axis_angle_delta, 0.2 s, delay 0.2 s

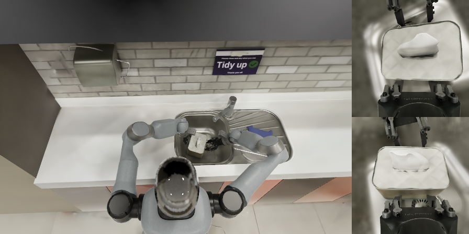R 515 -250 -131, 20 56 -80, 94 -33 1, 57. L 558 -128 -120, 14 -27 -95, -92 32 -23, 58. Camera -193 17 1281, 57 -3 -82, -4 -100 1

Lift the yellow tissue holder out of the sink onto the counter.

right position: 0.3 0.8 -0.1; rotation: -0.92 0.29 0.26 0.3; gripper: 5.7
left position: -0.2 -0.8 -0.2; rotation: 0.77 -0.61 -0.18 0.3; gripper: 5.7
